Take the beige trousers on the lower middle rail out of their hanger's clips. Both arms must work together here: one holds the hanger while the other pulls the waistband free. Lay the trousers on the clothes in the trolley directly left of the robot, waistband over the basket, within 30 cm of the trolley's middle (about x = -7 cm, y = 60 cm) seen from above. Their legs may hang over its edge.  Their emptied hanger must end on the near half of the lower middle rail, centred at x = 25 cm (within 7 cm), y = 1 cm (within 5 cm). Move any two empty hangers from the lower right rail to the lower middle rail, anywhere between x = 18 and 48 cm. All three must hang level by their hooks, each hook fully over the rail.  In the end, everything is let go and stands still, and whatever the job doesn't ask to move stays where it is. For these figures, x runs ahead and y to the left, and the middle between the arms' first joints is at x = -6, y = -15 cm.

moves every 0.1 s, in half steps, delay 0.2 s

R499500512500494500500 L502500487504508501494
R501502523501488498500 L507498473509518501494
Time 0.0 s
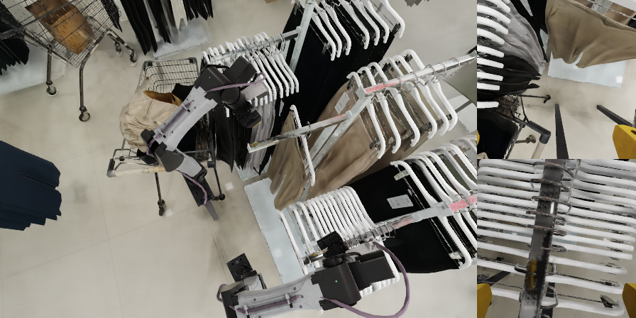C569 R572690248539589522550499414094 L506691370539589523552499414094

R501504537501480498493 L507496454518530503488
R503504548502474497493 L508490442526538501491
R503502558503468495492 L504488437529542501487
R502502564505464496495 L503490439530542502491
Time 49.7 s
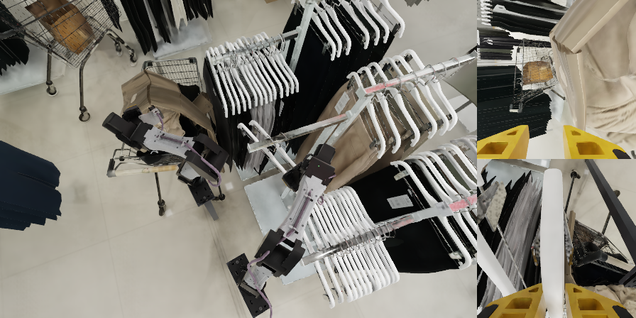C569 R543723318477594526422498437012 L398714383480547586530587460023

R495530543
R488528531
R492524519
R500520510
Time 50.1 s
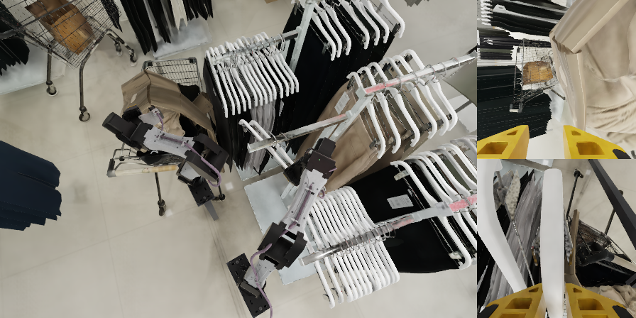C569 R544724323477594526423499437012 L398714383480547586530587460023

R503520507
R501520506
R501530503
R501534503
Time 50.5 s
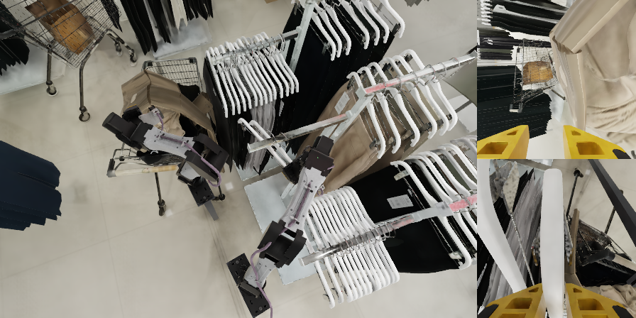C569 R543724325477594525423498437012 L398714383480547586530587460023

R499534502
R496534499
R495534497
R493536495495502504490
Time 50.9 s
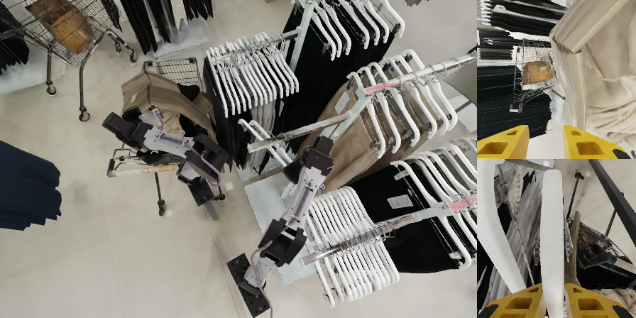C569 R544727325478594525423499436012 L398714383480547586530587460023

R493538493
R491536492
R491530492
R491520492
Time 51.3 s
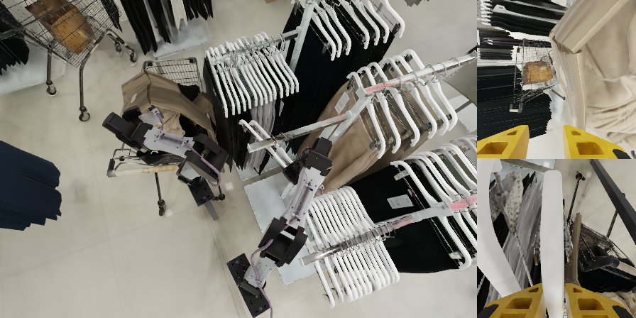C569 R545729325479594525423499437012 L398714383480547586530587460023

R491516492
R491514492
R491514492
R491514492
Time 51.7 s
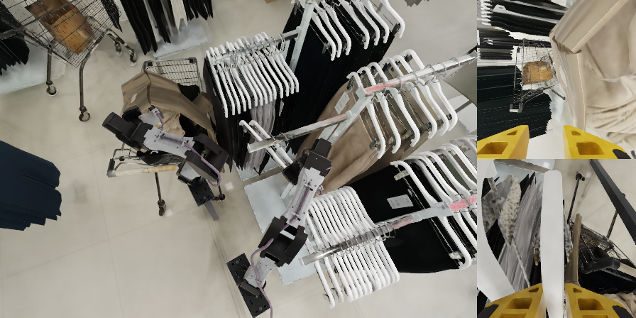C569 R545731325479594525422499437012 L398714383480547586530587460023

R493510493
R495504497
R496502495
R498502496
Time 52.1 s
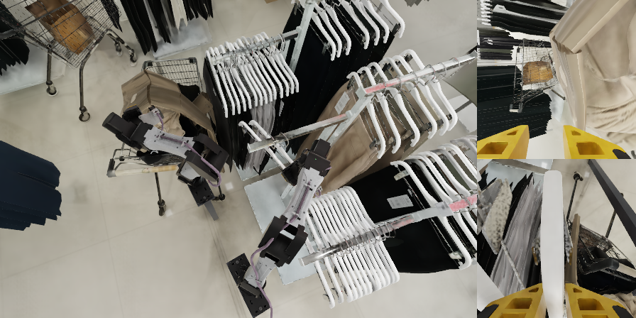C569 R544733325477594524422497437012 L398714383480547586530587460023

R498502496
R501502496
R501502496
hold
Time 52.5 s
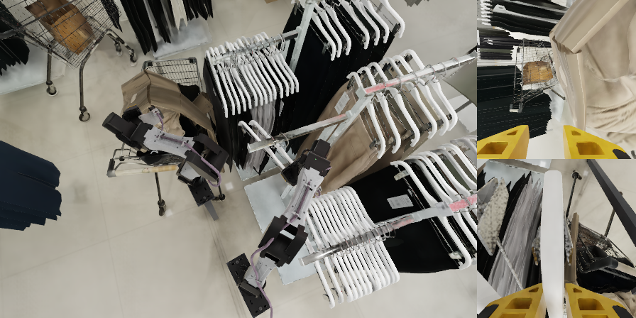C569 R543733325476594524422496437012 L398714383480547586530587460023

hold
hold
hold
hold
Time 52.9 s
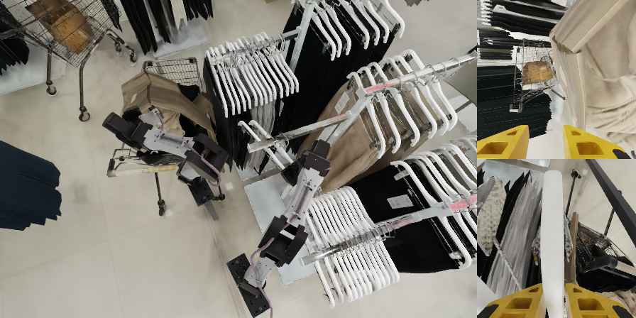C569 R543733325476594524422496437012 L398714383480547586530587460023

hold
hold
hold
hold
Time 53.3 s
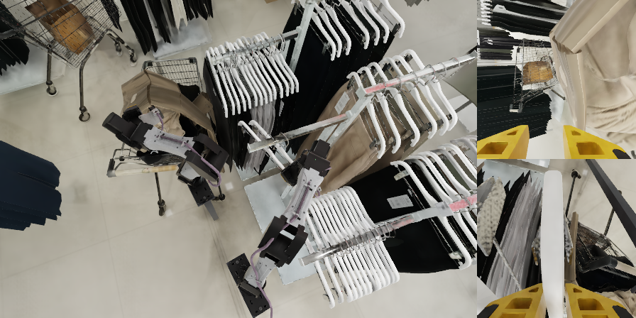C569 R543733325476594524422496437012 L398714383480547586530587460023

hold
hold
hold
hold
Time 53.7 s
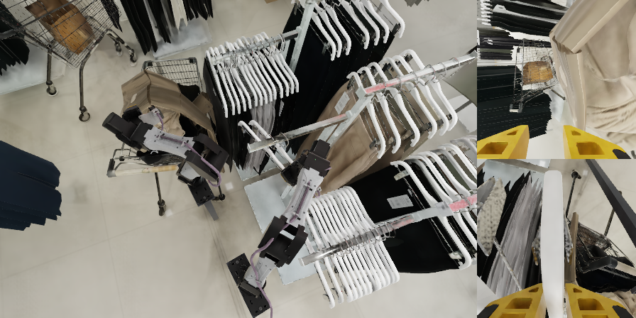C569 R543733325476594524422496437012 L398714383480547586530587460023

hold
hold
hold
hold
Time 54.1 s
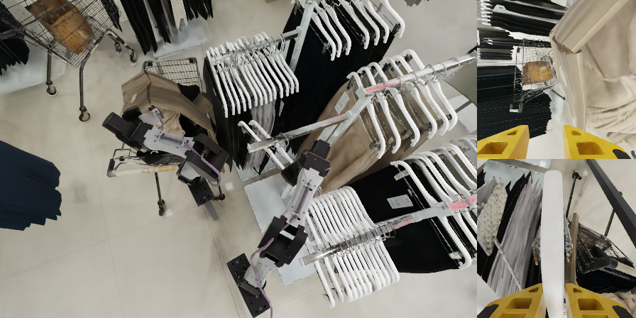C569 R543733325477594524422497437012 L398714383480547586530587460023

hold
hold
hold
hold
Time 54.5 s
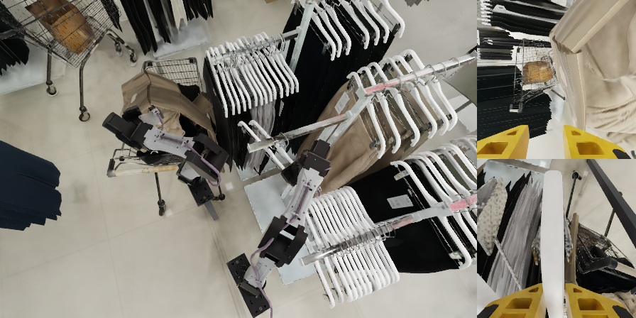C569 R543733325477594524422497437012 L398714383480547586530587460023

hold
hold
hold
hold
hold
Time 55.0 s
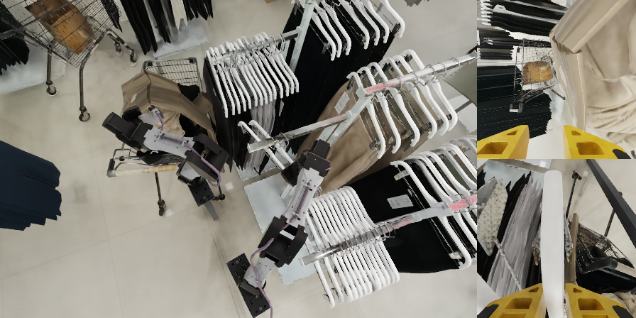C569 R543733325477594524422497437012 L398714383480547586530587460023

hold
hold
hold
hold
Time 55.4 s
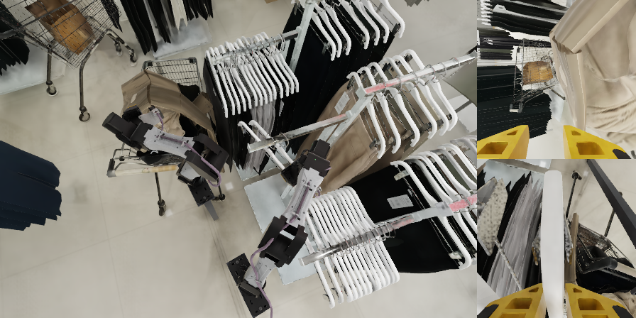C569 R543733325477594524422497437012 L398714383480547586530587460023

hold
hold
hold
hold
hold
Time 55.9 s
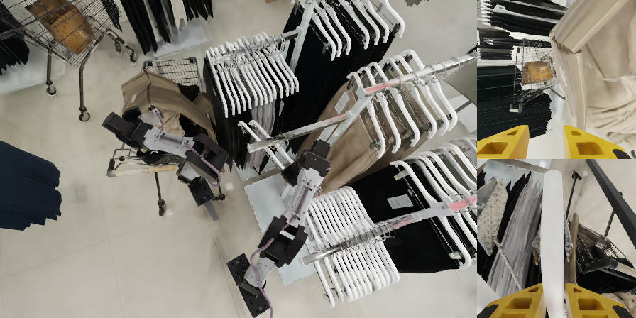C569 R543733325477594524422497437012 L398714383480547586530587460023

hold
hold
hold
hold
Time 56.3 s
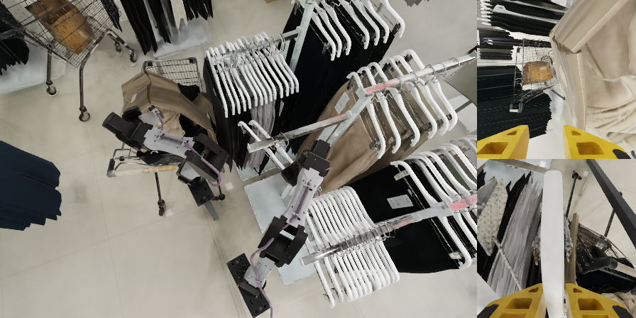C569 R543733325477594524422497437012 L398714383480547586530587460023

hold
hold
hold
hold
hold
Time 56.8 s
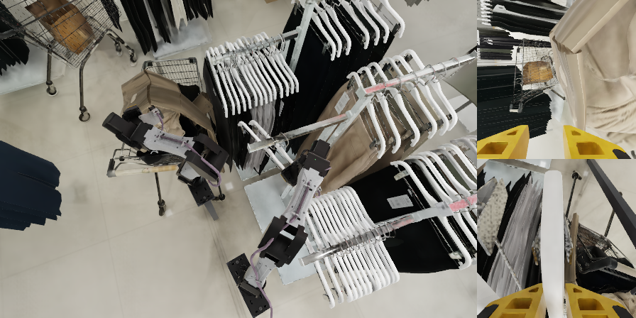C569 R543733325477594524422497437012 L398714383480547586530587460023

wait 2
R500500500500500500514
R500500500500500500510
R500500500502500501508
R494494505504500505500
R493492507505500506500
R493492507505500506500
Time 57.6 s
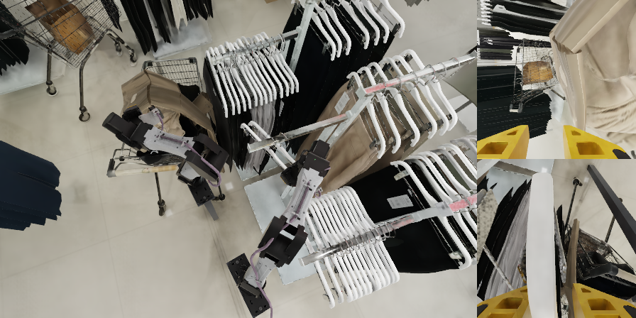C569 R544734324479595522422498437022 L398714383480547586530587460023

R499472502510502502500
R505452496514504500500
R512426479520504492500
R517400465525504485500
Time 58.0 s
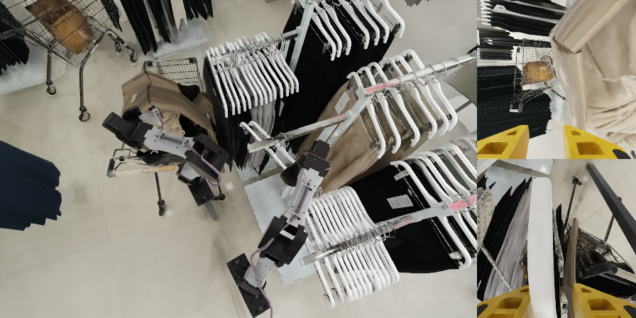C569 R544734324479595522423497437022 L398714383480547586530587460023

R526388435523500474505
R528394410518494466505
R529404391511490459507
R533412386506488456505
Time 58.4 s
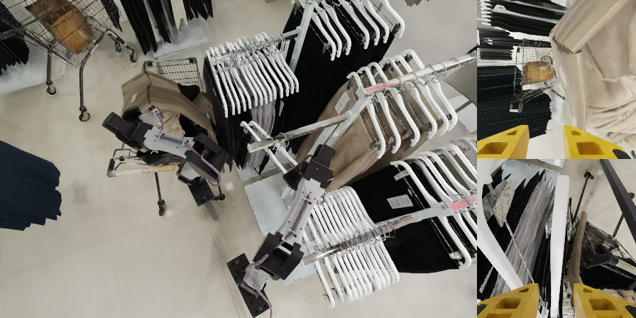C569 R545723319484594531422507438024 L398714383480547586530587460023

R535414386506486453507
R536418384506486453505
R532432394502488458507
R529444406499490463505
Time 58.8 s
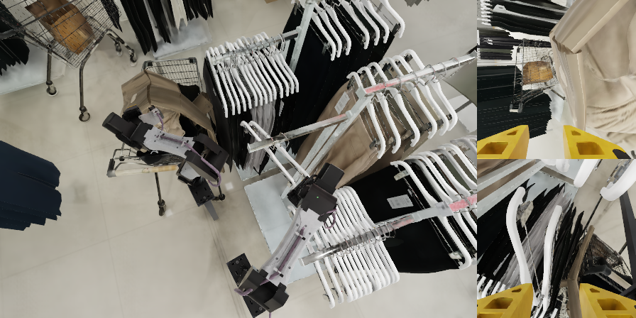C569 R548707302500593537428525435032 L398714383480547586530587460023

R525456415497492469500
R519474440496494478500
R520480436496498481500
R521484427495502482500
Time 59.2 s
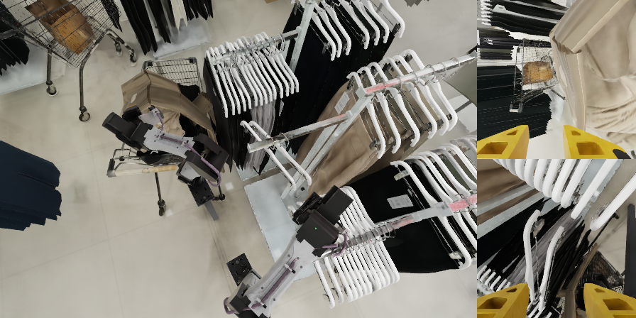C569 R552696285516590540438541433038 L398714383480547586530587460023

R524482409493506483500
R516482435494502484500
R516488435494504484494
R520494426492508487494
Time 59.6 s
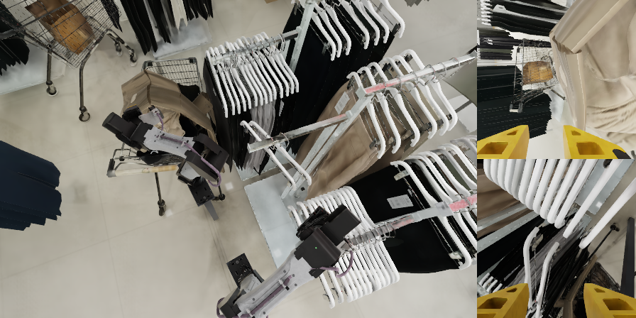C569 R555694274523590538440544433038 L398714383480547586530587460023

R521496417491510489500
R519492416492510487500
R519492416492508487500
R513494431494506488500
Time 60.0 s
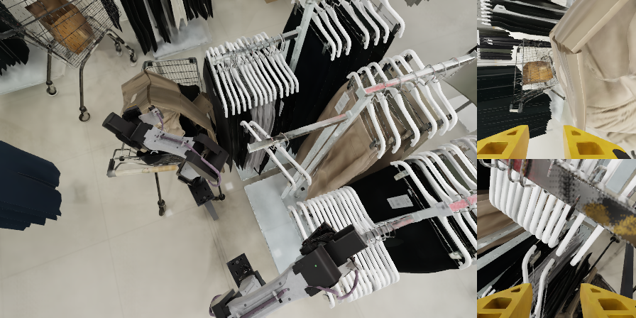C569 R558693264529589534438545435033 L398714383480547586530587460023

R512496433492504490494
R513500429494506491494
R510500446497502493500
R511512449498504499500
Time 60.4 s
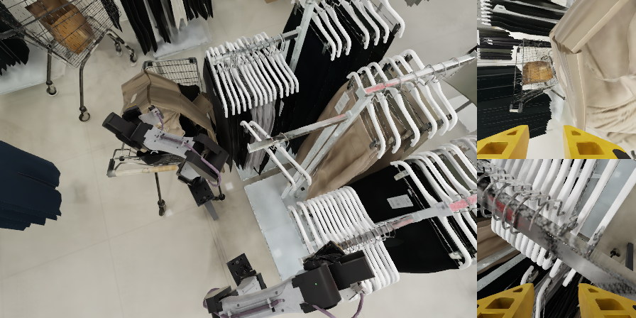C569 R562692249537589527435545439030 L398714383480547586530587460023

R512522445501508506500
R511520456501508506500
R513534463505510513500
R517552465510514521500
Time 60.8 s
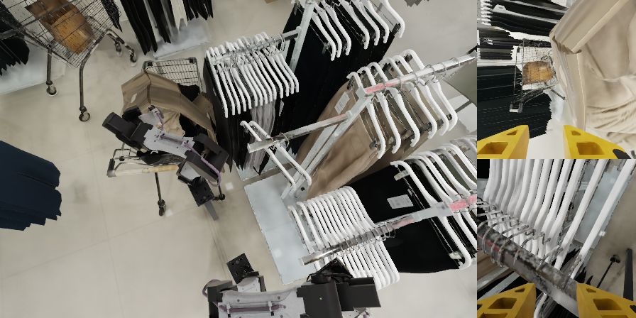C569 R564694239538590522431544443028 L398714383480547586530587460023

R514550469510514521500
R517554473512514525500
R518556471513518524500
R516548477512516521500
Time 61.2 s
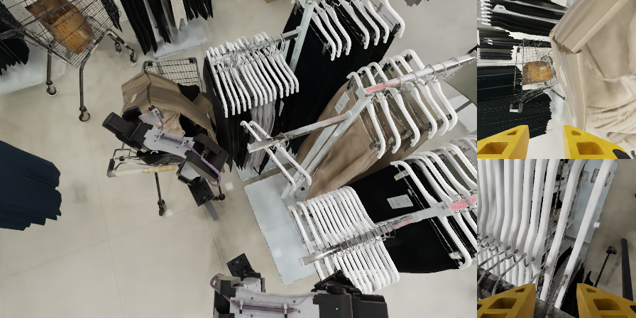C569 R566702232530593521421536450028 L398714383480547586530587460023

R515546479511516520500
R516538480511516515500
R516538480510516517500
R514534483510514514500
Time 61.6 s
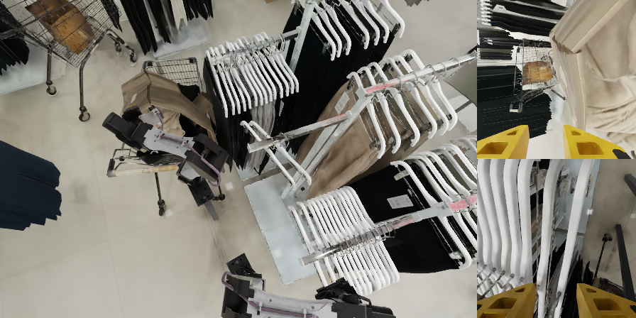C569 R568710228519595523413527458028 L398714383480547586530587460023

R512522489509512508500
R511518491507512507500
R510516492505512506500
R511518491505512506500
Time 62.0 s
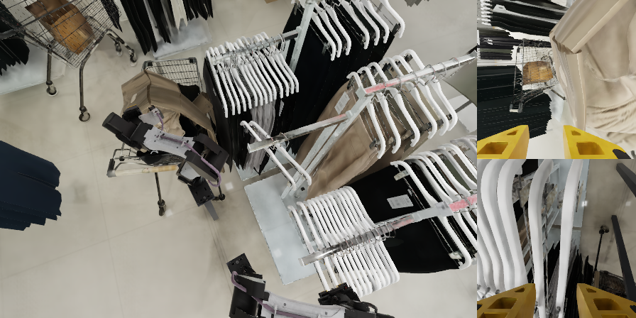C569 R570715225512596525409521463028 L398714383480547586530587460023

R510518490505512506500
R510518490507512507500
R510518490507512507500
R507514493507510505500
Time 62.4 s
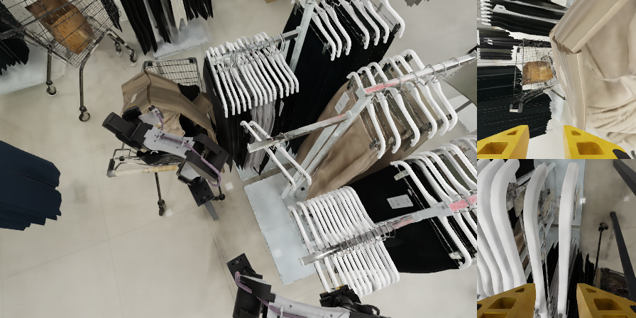C569 R570718224510596526408518467028 L398714383480547586530587460023

R507508497505508503500
R506504499504506501500
R507502497504506501500
R506502499503506499500
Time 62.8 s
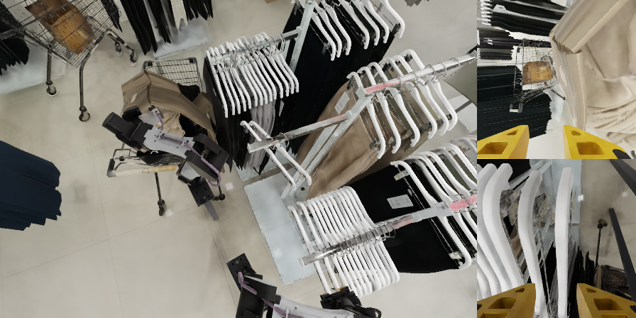C569 R571719223507596526406516469028 L398714383480547586530587460023

R506502499503506499500
R506502499503504499500
hold
hold
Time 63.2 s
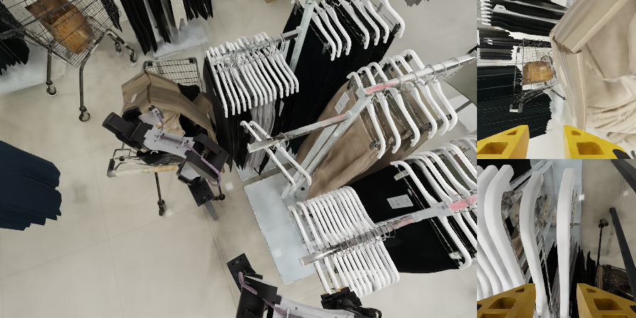C569 R571720223508596527406516470028 L398714383480547586530587460023

hold
hold
hold
hold
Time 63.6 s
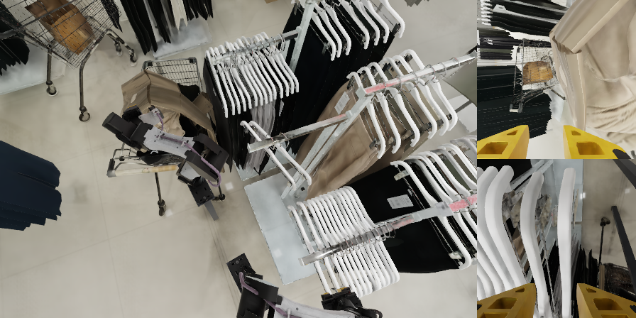C569 R572720223508596528406516471028 L398714383480547586530587460023

hold
hold
hold
hold
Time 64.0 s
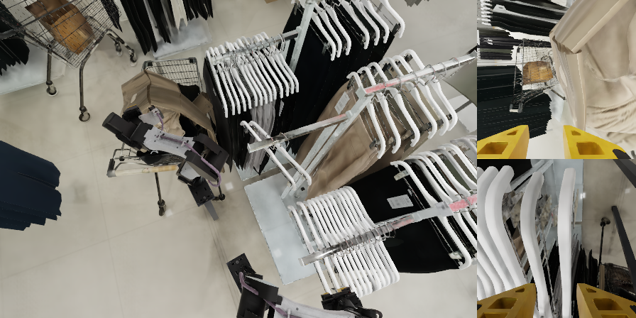C569 R572720223508596528406516471028 L398714383480547586530587460023

hold
hold
hold
hold
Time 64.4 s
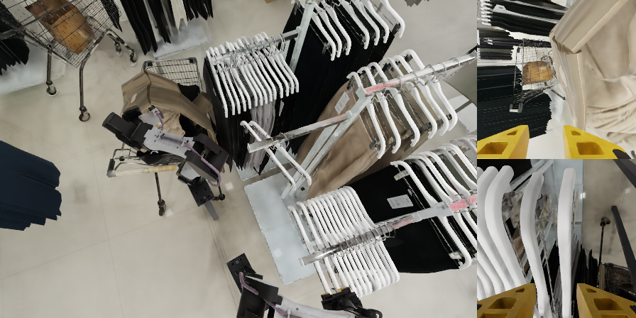C569 R572720223508596528406516471028 L398714383480547586530587460023

hold
hold
hold
hold
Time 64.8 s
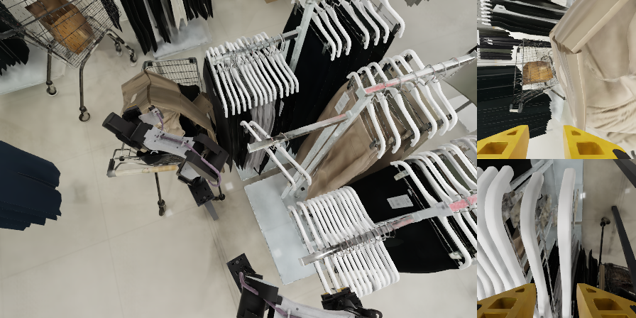C569 R572720223508596528406516471028 L398714383480547586530587460023

hold
hold
hold
hold
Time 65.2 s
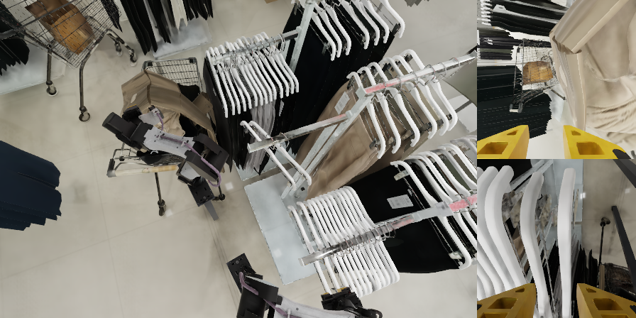C569 R572720223508596528406516471028 L398714383480547586530587460023

hold
hold
hold
hold
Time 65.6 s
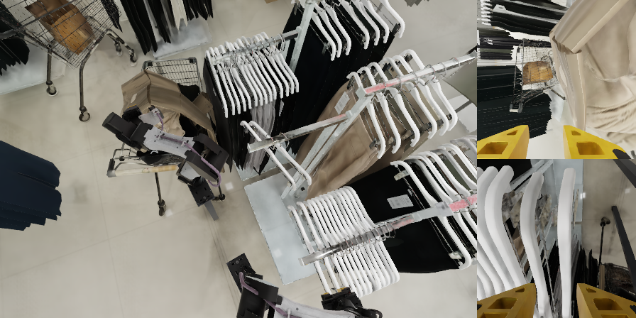C569 R572720223508596528406516471028 L398714383480547586530587460023

hold
hold
hold
hold
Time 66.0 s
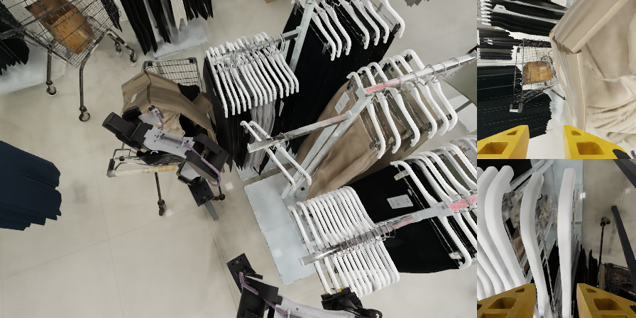C569 R572720223508596528406516471028 L398714383480547586530587460023

hold
hold
hold
hold
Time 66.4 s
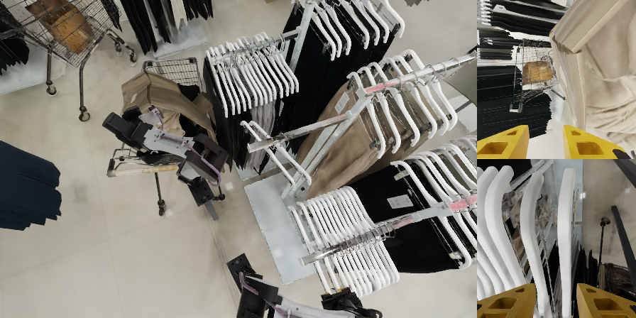C569 R572720223508596528406516471028 L398714383480547586530587460023

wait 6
R497510505501496506500
R496522509502492511500
R493534514503490517500
R490542515504488519500
R491542516505490521500
R495542511505492521500
